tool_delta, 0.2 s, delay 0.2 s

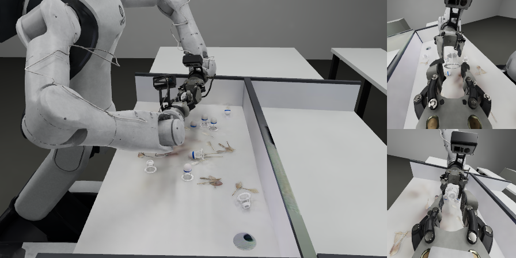R -32 449 1042, 19 -3 98, 95 -26 -19, 40. L -23 463 1080, -25 12 -96, -96 13 26, 38. Camera 653, 0 48 88, 100 0 0

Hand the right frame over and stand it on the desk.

R499499507501501501460 L500500500500500500462
